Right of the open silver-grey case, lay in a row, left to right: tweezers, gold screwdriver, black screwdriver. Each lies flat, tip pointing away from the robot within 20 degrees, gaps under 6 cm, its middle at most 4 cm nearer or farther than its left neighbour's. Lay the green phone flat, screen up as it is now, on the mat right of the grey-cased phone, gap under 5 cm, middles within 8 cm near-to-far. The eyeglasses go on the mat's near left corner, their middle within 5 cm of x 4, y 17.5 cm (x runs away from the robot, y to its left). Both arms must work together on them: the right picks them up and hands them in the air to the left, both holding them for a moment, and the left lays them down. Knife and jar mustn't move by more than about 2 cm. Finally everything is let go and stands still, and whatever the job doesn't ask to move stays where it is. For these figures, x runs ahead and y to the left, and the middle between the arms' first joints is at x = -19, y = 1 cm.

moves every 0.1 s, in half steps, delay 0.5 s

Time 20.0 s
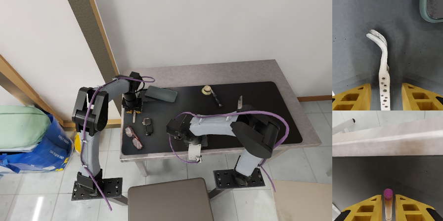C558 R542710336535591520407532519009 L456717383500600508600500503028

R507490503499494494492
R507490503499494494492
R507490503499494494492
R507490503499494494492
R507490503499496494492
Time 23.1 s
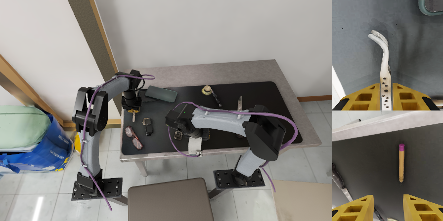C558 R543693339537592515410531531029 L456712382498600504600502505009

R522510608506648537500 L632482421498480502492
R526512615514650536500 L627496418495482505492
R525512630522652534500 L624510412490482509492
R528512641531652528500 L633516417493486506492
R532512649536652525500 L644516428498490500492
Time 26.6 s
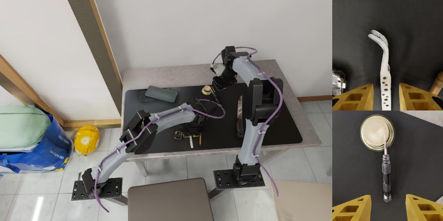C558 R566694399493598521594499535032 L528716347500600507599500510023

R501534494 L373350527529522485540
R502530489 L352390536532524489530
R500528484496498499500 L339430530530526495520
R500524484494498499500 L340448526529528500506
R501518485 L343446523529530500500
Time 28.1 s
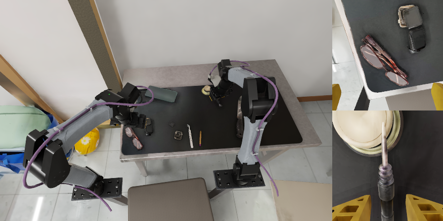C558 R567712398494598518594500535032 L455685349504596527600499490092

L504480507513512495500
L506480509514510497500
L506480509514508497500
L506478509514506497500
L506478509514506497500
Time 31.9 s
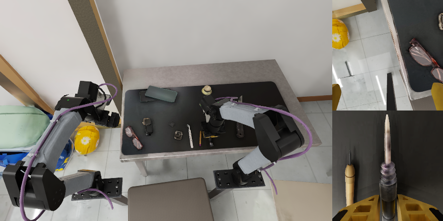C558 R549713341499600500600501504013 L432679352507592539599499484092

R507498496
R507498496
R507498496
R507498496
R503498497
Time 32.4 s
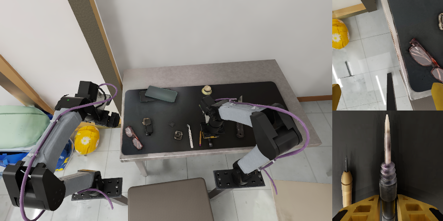C558 R549715341499600500600501504013 L432679352507592539599499484092

R503498497
R503496497
R503498497
R503498497
hold
hold
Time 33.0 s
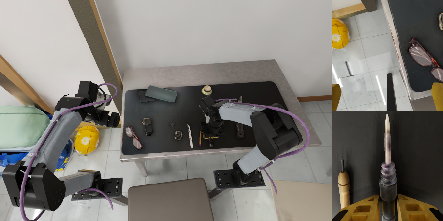C558 R549715341500600500600500502013 L432679352507592539599499484092

hold
hold
R498498498500498500518
R498498498500500500518
R498498498500500502515
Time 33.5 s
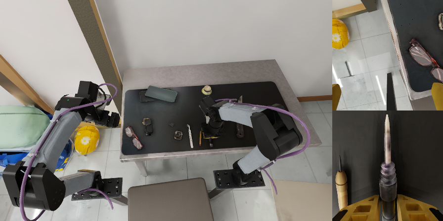C558 R549715341501600501600499502013 L432679352507592539599499484092

hold
hold
hold
R507484486491500498500
R514466472487500495500
R511424477488498494500
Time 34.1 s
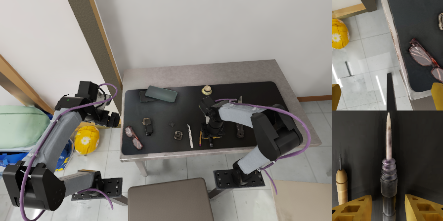C558 R549715341501600501600499502030 L432679352507592539599499484092

R501386496495494497500
R463376554513476503540
R433386593524456505540
R404432618530438506540
R388472632530430504524
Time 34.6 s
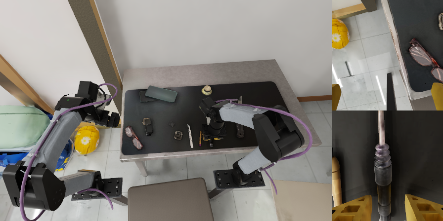C558 R551712337504600496600496502030 L432679352507592539599499484092

R385500633528426504514
R377500643531424509500
R372492648534424515500
R365490647533422519500
R362494640530422524500
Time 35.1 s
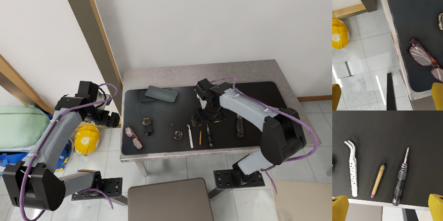C558 R540692351498600510598500522085 L432679352507592539599499484092

R361498630524420525500
R364502623521422528500
R365504619517422529500
R378506612513432530500
R391508605510440526500
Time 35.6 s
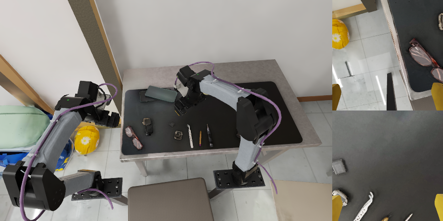C558 R520693376487597520576497564092 L432679352507592539599499484092

R426508580509460521500
R453510562508478517500
R480514527500488510500
R485514516500492508500
R486516511499494506500
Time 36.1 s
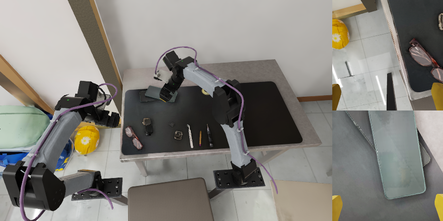C558 R499692397466591521547497588092 L432679352507592539599499484092

R488518511499494506500
R487518513499496506500
R487516513500496508500
R489516513499496506500
R492510512501498506500
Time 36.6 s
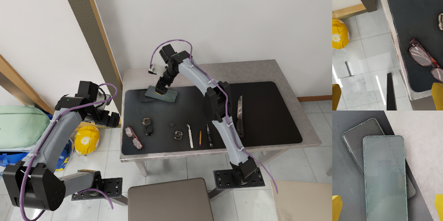C558 R493692406458588521537495593092 L432679352507592539599499484092

R492502512
R494494508
R495494505
R497496503
hold
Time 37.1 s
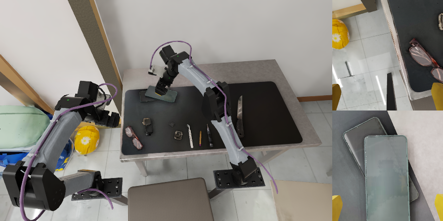C558 R492694406457588519536498593092 L432679352507592539599499484092

hold
hold
hold
R499512496497498497500
R495522497495496495500
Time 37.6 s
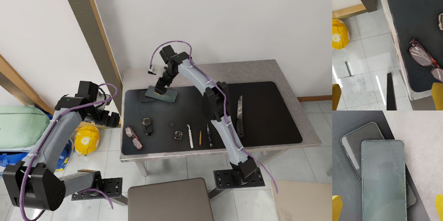C558 R491694408455587520536497593092 L432679352507592539599499484092

R493552504495496495500
R493580506495498495500
R501592496492498494500
R503590493492498494500
R501568496495500495500
R498550500
R500540498497500497500
R501536496
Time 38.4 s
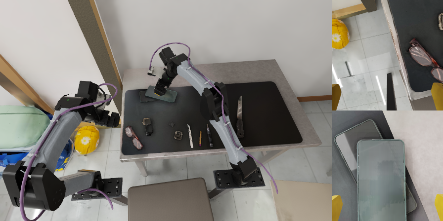C558 R491700408456588519535498594092 L432679352507592539599499484092

R502526498
R502524498
R503524495
R503522495
R503522495495500497500
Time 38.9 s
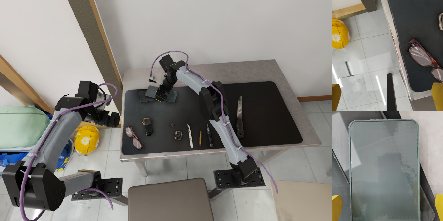C558 R491709407458589516534500594092 L432679352507592539599499484092

R503520495495500497500
R503520495
R501514496
R502506498
hold
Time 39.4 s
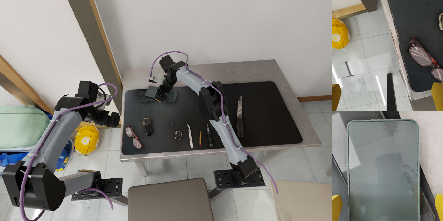C558 R491710407457589516534500594092 L432679352507592539599499484092

R500496500
R500496498
R500496500
hold
R500496500
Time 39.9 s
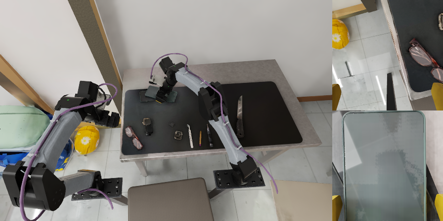C558 R491713407458590514534501594092 L432679352507592539599499484092

hold
hold
hold
hold
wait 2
R500498498
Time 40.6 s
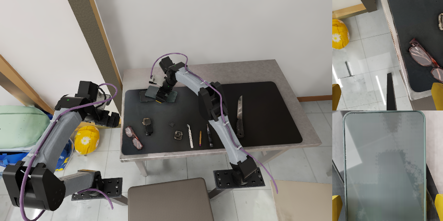C558 R492713407459590514534501594092 L432679352507592539599499484092

R499496496
R499496496
R499496496
R499496496500500500470
R499496496500500500470
R500496498502500500484
R500496500502500500484
R500496500502500500484
R500474508504508501490
R500452516507516503490
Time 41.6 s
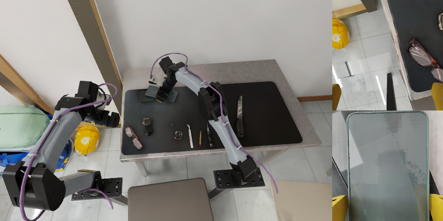C558 R491712407458590514534502594079 L432679352507592539599499484092

R527416519510556508490
R552382523515596513490
R597388503513634513490
R617398502516658515490
R617418502522660517490
R609436502524656517490
R576478509524618515490
R546512514523582513490
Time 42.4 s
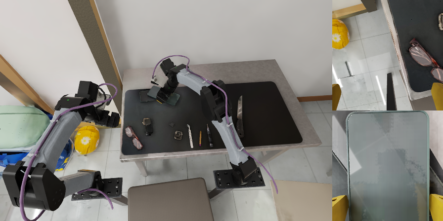C558 R496711402466592520556503583079 L432679352507592539599499484092

R515520521521544512490
R499514525520520508490
R494500528517510504490
R501504522513508501490
R503500522510508500490
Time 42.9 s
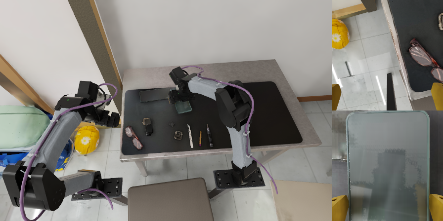C558 R517710394495593536599499516079 L432679352507592539599499484092

R502498520510508500490
R502498520510508500490
R502498520510508500490
R502498520510508500490
R502498520510508500490
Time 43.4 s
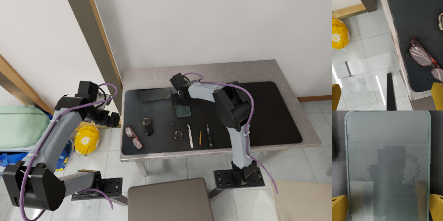C558 R517715393497592540600501506079 L432679352507592539599499484092

R502498520510508500490
R502498520510508500490
R502498520508506500490
R502498520508506500490
R502498520508506500490
R502498520508506500490
R502498520508506500490
R502498516506504501490
R500498510
R499498506
hold
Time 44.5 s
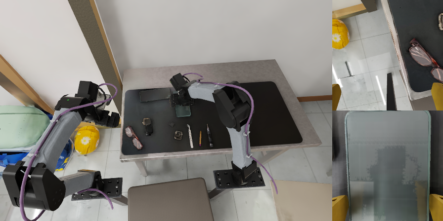C558 R517715393497591540600501505079 L432679352507592539599499484092

hold
hold
R500498500500498500515
R500498500500498500515
R500500498500498500512
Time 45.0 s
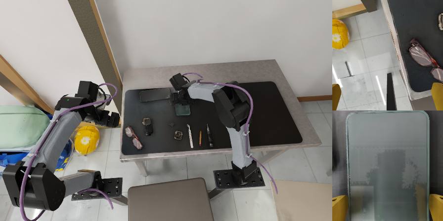C558 R517715395498590543600501502079 L432679352507592539599499484092

R502504489494498499500
R503506485491498498500
R503506485491498498500
R510494473487498495500
R515480466482498492500
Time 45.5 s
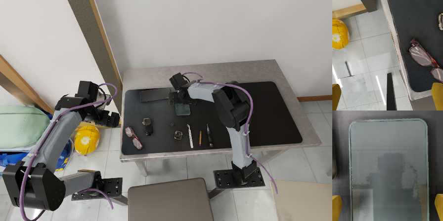C558 R517714397498589546600501502092 L432679352507592539599499484092

R513430468484496493500
R509380477489494496500
R536354469497492503500
R570342457502490508500
R614370435499490506500
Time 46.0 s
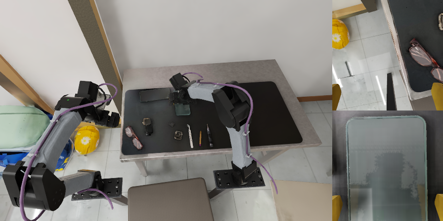C558 R518715396500590544600500502092 L432679352507592539599499484092

R641416417493490504500
R649458398484488500500
R644474392479484499500
R638468393484482502500
R632460396486482503500
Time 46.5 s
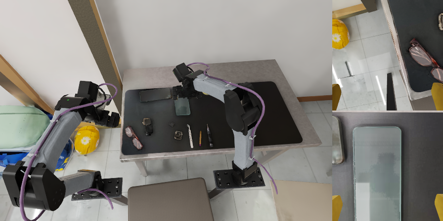C558 R527692392499590543600500503092 L432679352507592539599499484092

R624460404491486504500
R613464413491490504500
R575478434495494505500
R541486454497496505500
R505494468497494507500
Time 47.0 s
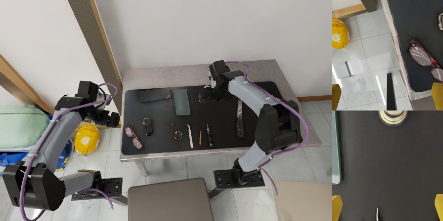C558 R557686378501593536600498503092 L432679352507592539599499484092

R491498477497492507500
R487496480499494506500
R489496480499496506500
R489496480499496506500
R489496480499496506500
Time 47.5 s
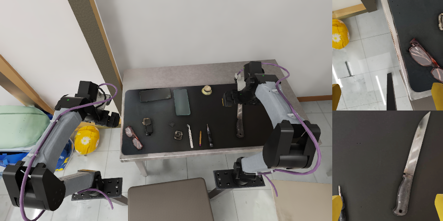C558 R579680368503594534600497499092 L432679352507592539599499484092

R490496484501496506500
R493496489
R497498495
hold
hold
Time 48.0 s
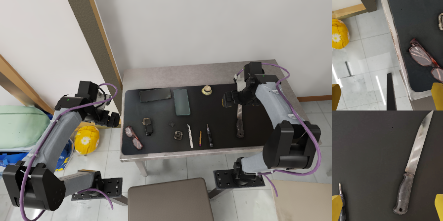C558 R578680367501594534600498501092 L432679352507592539599499484092

hold
hold
hold
hold
hold
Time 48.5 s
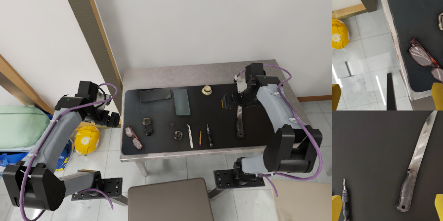C558 R577679365498594534600501503092 L432679352507592539599499484092

hold
hold
hold
hold
hold
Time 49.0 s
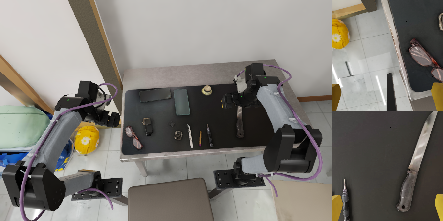C558 R577679365498594534600501503092 L432679352507592539599499484092

hold
hold
hold
hold
hold
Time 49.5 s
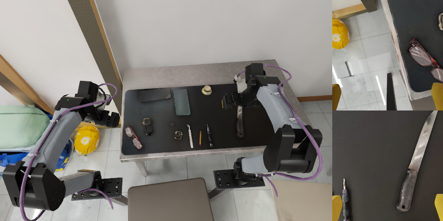C558 R577679365498594534600501503092 L432679352507592539599499484092

done
